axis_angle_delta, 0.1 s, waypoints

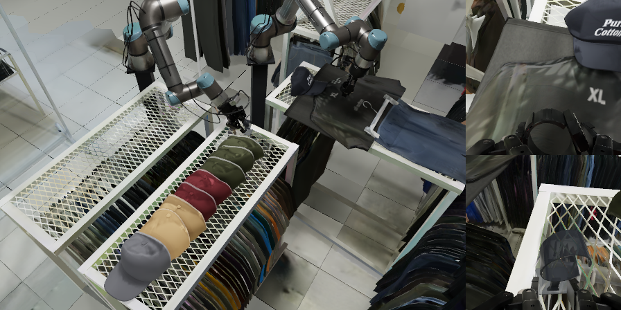R 598 201 19, 33 57 -75, 86 -52 -1, 36. L 528 688 154, -11 -19 -98, -90 43 1, 66. Camera 1815 83 1309, -63 3 -77, 8 100 -3

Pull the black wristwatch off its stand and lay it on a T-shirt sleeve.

right position: -1.1 -1.9 1.0; rotation: -0.92 0.08 0.39 0.1; gripper: 3.6
left position: -5.2 10.4 -1.0; rotation: 0.90 -0.42 0.10 7.4; gripper: 2.6
